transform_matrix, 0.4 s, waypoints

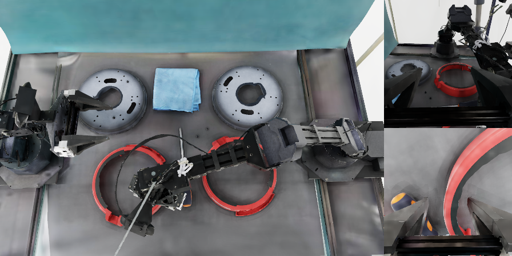R -138 62 32, -5 -11 -99, 37 92 -12, 51. L -3 173 295, -1 -100 1, -100 1 6, 69. Camera -263 -14 958, 34 -2 -94, -2 -100 1
right matrix: -0.928 0.370 -0.047 -0.138 0.373 0.922 -0.106 0.062 0.004 -0.116 -0.993 0.032; gripper: 0.051
left matrix: 0.059 -0.998 -0.007 -0.003 0.013 0.008 -1.000 0.173 0.998 0.059 0.013 0.295; gripper: 0.069

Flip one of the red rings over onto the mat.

right matrix: -0.927 0.372 -0.048 -0.135 0.375 0.921 -0.107 0.062 0.004 -0.117 -0.993 0.030; gripper: 0.052
left matrix: 0.058 -0.998 -0.007 -0.003 0.014 0.008 -1.000 0.174 0.998 0.057 0.015 0.296
